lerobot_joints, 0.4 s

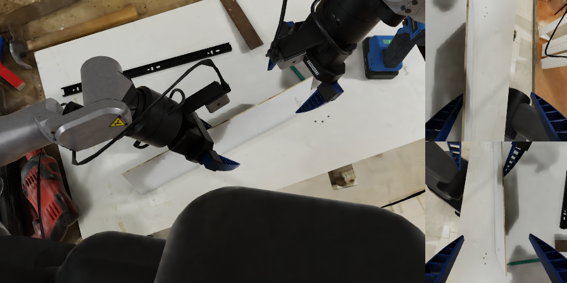R joints -97 -46 86 -62 52 -86 0, 388 -85 223, -35 30 -89, 80 58 -12, 101. L joints -32 57 -38 -125 -98 -62 -100, 263 26 155, -4 -68 -73, -70 -51 51, 102. Camera 122 24 868, 21 3 -98, 14 -99 0
{"right_j1.pos": -97.1, "right_j2.pos": -45.8, "right_j3.pos": 85.9, "right_j4.pos": -62.0, "right_j5.pos": 52.5, "right_j6.pos": -86.2, "right_j7.pos": -0.4, "right_grip.pos": 99, "left_j1.pos": -31.9, "left_j2.pos": 57.1, "left_j3.pos": -38.2, "left_j4.pos": -125.0, "left_j5.pos": -98.0, "left_j6.pos": -62.5, "left_j7.pos": -99.6, "left_grip.pos": 100}

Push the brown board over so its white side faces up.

{"right_j1.pos": -97.8, "right_j2.pos": -46.5, "right_j3.pos": 86.7, "right_j4.pos": -62.9, "right_j5.pos": 52.1, "right_j6.pos": -85.8, "right_j7.pos": -0.1, "right_grip.pos": 100, "left_j1.pos": -31.7, "left_j2.pos": 57.2, "left_j3.pos": -37.8, "left_j4.pos": -123.9, "left_j5.pos": -96.6, "left_j6.pos": -62.3, "left_j7.pos": -98.0, "left_grip.pos": 100}
